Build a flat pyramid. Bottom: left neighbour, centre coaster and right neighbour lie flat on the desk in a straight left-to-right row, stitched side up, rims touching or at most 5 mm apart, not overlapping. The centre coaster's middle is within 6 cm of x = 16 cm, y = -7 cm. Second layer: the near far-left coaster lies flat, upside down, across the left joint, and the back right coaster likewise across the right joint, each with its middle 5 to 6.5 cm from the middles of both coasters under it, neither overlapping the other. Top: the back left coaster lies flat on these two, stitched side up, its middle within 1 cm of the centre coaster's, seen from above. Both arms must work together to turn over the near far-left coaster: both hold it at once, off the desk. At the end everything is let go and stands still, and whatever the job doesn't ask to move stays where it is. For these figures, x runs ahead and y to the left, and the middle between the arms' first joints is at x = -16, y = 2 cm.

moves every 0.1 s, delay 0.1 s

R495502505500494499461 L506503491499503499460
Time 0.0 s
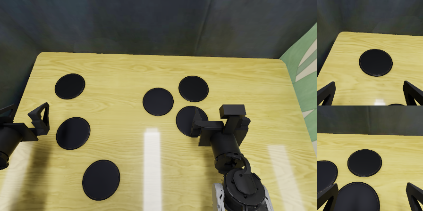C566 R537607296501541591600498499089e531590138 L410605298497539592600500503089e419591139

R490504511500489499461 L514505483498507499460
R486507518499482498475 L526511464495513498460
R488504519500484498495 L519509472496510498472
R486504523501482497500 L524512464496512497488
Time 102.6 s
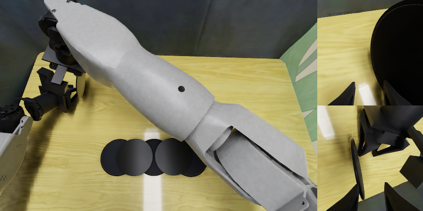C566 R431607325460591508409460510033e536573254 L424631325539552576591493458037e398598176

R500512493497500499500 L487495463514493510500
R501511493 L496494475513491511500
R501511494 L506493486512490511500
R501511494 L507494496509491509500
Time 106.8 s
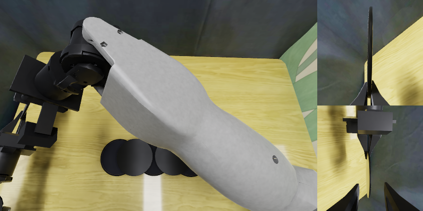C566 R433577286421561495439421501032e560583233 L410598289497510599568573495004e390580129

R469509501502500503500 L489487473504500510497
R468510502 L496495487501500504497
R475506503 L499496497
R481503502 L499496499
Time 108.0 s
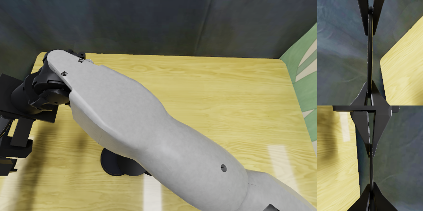C566 R417584283418557493443418500004e548587230 L405593279495504600558582500004e384571120

R501498503
R501499503
R501499502
R501499502
R501500502
R501499502
R501500502
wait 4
L500500500500500500535
L500500500500500500535
L502502500499501500527
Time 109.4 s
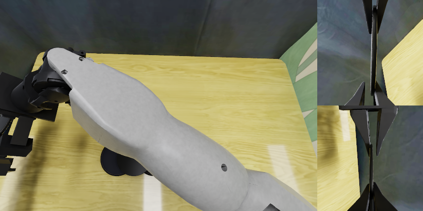C566 R418584284419558494442418500004e548587230 L405592279495502600557582501022e384571120

R497499494 L504503499499501500507
R496499494 L502502500
R497500495 L502502500
R498500496
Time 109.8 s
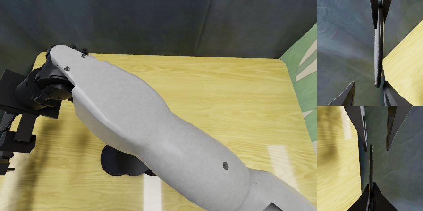C566 R419584285419558495442419500004e548587231 L404592279495502600557582502038e384571120

R503497499 L501500496
R507493500 L501500492
R522490499500502500497 L501500481
R536489499501505500497 L501500473
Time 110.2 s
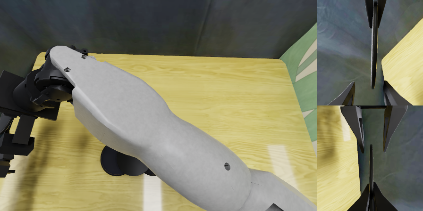C566 R420583284418558494442418500004e551587230 L405592277495502600558582501038e384570119

R547499496501512500497 L502502476498500499500
R536511492500511499497 L501503488
R535519486499512499497 L501501493499500498500
R525513489500510500497 L500499497
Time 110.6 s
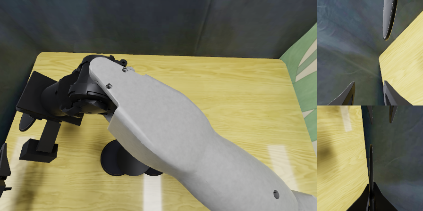C566 R434580284419558506442418506004e562587223 L406593270495504600558581499038e384564112

R529512488501512501497 L502504506496499491500
R529516489500513500497 L501505507496499492500
R535519489500515500497 L503503512495498489500e503511510
R532519485500513500497 L502501509497499493500e498507508
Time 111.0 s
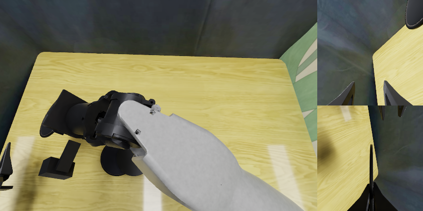C566 R445586280421557522445418516004e572588207 L406595271495510599566575496038e386566113

R533520484500514500497 L505505517494499485500
R531518487500514500497 L503504513495499489500
R533519487500515500497 L504506519493498484500
R531518486500513500497 L502502513496499490500
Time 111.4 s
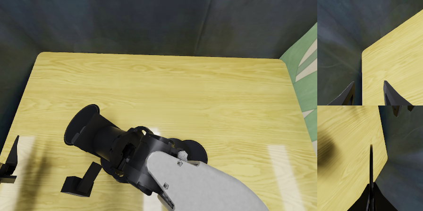C566 R457593276426556538451417526004e581586190 L408597276497520598579561490038e388571117

R533519485500514500497 L504507518492498483500
R532518486500514500497 L502504513495498489500
R533519485500515500497 L504506519493498484500
R530518485500513500497 L502503514496499490500
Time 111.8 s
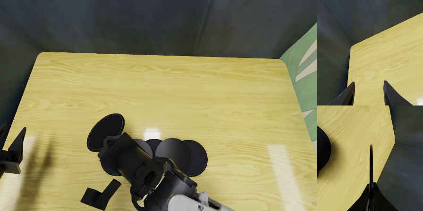C566 R470599272435555553458416535004e589581175 L410599281500530595589543487038e392576122

R532519485500514500497 L504508518492498484500
R531518486500513499497 L502504513495498489500
R534519485500515499497 L505507519492498483500
R530517485500513500497 L502504514495498489500
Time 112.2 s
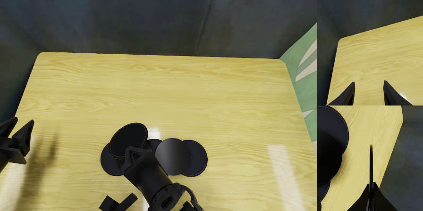C566 R482605267447554565466416542004e593575161 L412602287505539592596524485038e397582128

R533523485500514500497 L502506515494498487500
R535529484500516500497 L503507517493498486500
R526529488499511499497e495492471 L504506514494499488500
R511528489498505499497 L501501511498499494500
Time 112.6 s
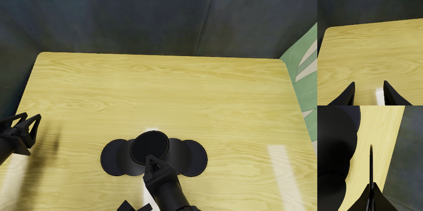C566 R493611264459552575475414545004e595569150 L413605291511546588599506485038e402587134

R501513497 L500500504
R500503503 L499502500
R500500502
hold
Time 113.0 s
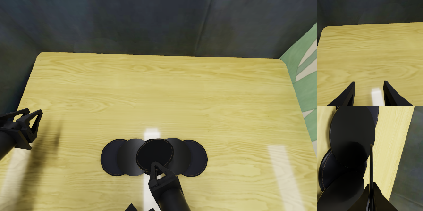C566 R496619260463555575476416549004e593569145 L413605294513547588599500486038e404589138

R500498502
R500498502
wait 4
R499501500
R498502500
R496505500
R494507500
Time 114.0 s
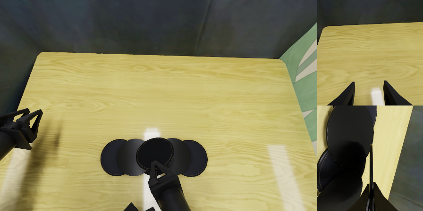C566 R496619261464554576476416548004e593569145 L413605294513547588599500486038e404589138

R494508499
R495507498
R498505499500499500523
R498503499500499500523
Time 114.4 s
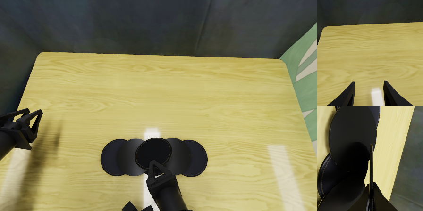C566 R495622261464554576476416548006e591571145 L413605294513547588599500486038e404589138

R500504496499500500518
R501506494
R503510490
R504513486
